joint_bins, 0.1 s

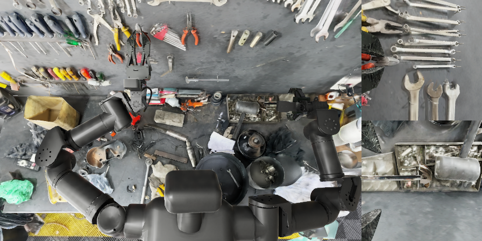R joints -24 -68 17 -91 20 7 65, 543 -509 216, 48 0 -88, 88 0 48, 95. L joints 96 122 102 -119 64 -7 61, 621 182 628, 91 0 42, 0 -100 0, 19. Camera 55 19 1273, 34 1 -94, 1 -100 -1

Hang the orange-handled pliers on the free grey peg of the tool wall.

128 128 128 128 128 128 128 255 128 130 128 132 128 127 126 0
